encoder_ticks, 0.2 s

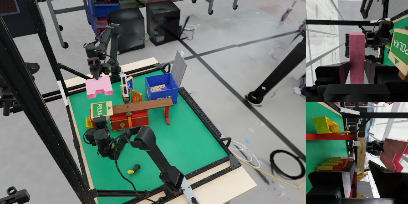R joints 42 120 53 67 55 -90, -208 -15 152, 22 98 0, 0 0 100, 33. L joints -42 64 38 23 -35 -93, -171 129 297, -13 -99 -4, -1 4 -100, 28. Camera -272 -810 1052, 29 64 -71, 91 -41 0
2526,3412,2651,2808,2672,1021,33,1569,2771,2476,2308,1651,993,28

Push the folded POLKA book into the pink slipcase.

2498,3432,2688,2790,2643,1021,30,1569,2771,2476,2308,1651,993,0
